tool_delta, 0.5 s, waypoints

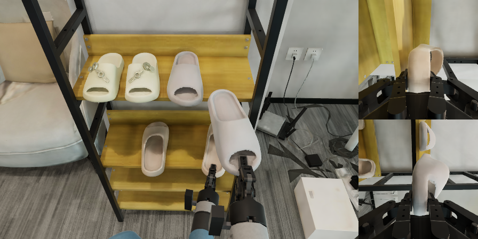R 147 557 372, 8 1 100, 0 -100 1, 21. L 118 883 569, 22 8 97, 0 -100 8, 28. Camera 1401, -1 72 69, 100 1 0

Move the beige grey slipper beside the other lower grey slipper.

R509517532499492500479 L523502493501500500472
